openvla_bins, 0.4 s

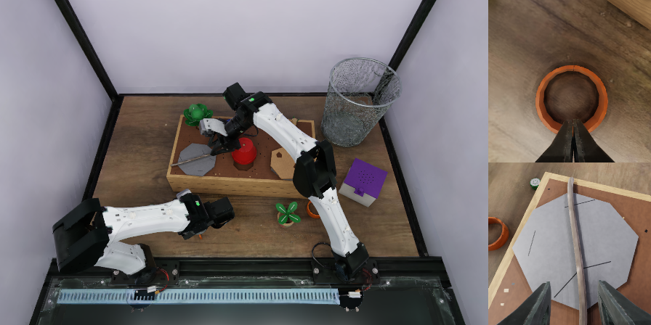R -104 -46 941, -68 54 50, -26 -81 52, 33. L -164 187 923, -22 15 96, 85 -46 27, 0. Camera 938, 0 -53 -85

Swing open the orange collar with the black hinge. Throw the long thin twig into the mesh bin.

110 131 126 131 131 137 88 123 130 143 128 128 129 0
